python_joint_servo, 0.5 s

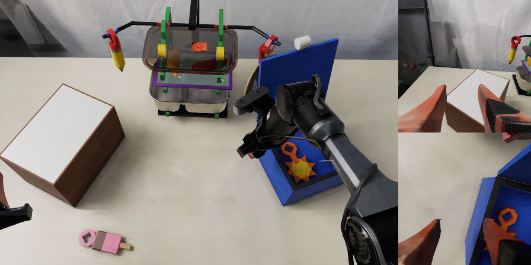R joints 17 103 -80 6 64 -19, 352 -163 154, 13 11 -99, 56 -83 -2, 56. L joints 6 18 -28 17 27 -16, 192 330 322, 97 19 -17, 19 -98 -3, 39. Camera -20 -20 849, 50 0 -86, 1 -100 0
right.servo_j([0.304, 1.791, -1.402, 0.112, 1.116, -0.329])
right.gripper.move(0.056)
left.servo_j([0.113, 0.314, -0.493, 0.295, 0.470, -0.288])
left.gripper.move(0.039)

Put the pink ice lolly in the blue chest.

right.servo_j([0.474, 1.849, -1.438, 0.123, 1.125, -0.301])
right.gripper.move(0.058)
left.gripper.move(0.040)
